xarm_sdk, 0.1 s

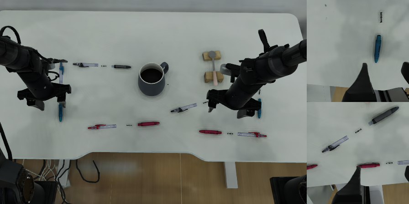R 246 -190 96, -2 10 -100, -21 -97 -9, 80. L 281 330 73, -8 -2 -100, 14 -99 1, 60. Camera -62 24 826, 42 0 -91, -1 -100 0
right.set_servo_cartesian([246.3, -189.6, 96.3, -174.8, 2.1, -12.0])
right.set_gripper_position(680)
left.set_servo_cartesian([281.1, 329.6, 72.9, 179.7, 4.8, 8.1])
left.set_gripper_position(507)

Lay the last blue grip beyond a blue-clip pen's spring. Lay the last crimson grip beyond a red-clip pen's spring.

right.set_servo_cartesian([254.6, -192.7, 108.1, -173.3, -0.1, -13.5])
right.set_gripper_position(689)
left.set_servo_cartesian([285.0, 329.3, 80.7, 179.6, 3.2, 7.5])
left.set_gripper_position(514)
